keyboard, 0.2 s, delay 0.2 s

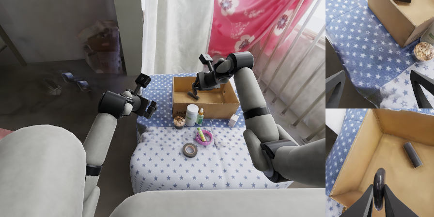R 152 443 574, -42 75 50, 90 25 37, 14. L -65 462 479, 40 67 62, 83 2 -56, 89. Base. Camera 597, 0 71 70, 100 -1 0

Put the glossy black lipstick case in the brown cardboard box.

R> a1 f11 w12 e1 x6
